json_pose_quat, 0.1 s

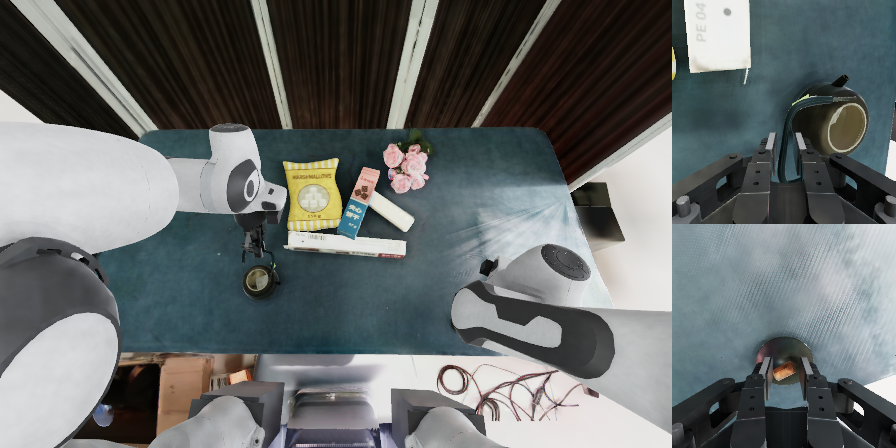R 261 -318 34, -17 7 -98, -41 -91 1, 25. L 416 214 63, -42 1 -91, -91 1 42, 16. Camera 183 -10 775, 40 3 -92, 4 -100 -2
{"right": {"position": [0.261, -0.318, 0.034], "rotation": [0.017, -0.973, 0.211, 0.093], "gripper": 0.025}, "left": {"position": [0.416, 0.214, 0.063], "rotation": [0.151, 0.685, -0.696, -0.154], "gripper": 0.016}}

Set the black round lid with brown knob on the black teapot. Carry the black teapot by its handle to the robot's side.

{"right": {"position": [0.259, -0.317, 0.032], "rotation": [0.019, -0.972, 0.215, 0.092], "gripper": 0.000}, "left": {"position": [0.418, 0.213, 0.062], "rotation": [0.152, 0.685, -0.696, -0.155], "gripper": 0.000}}
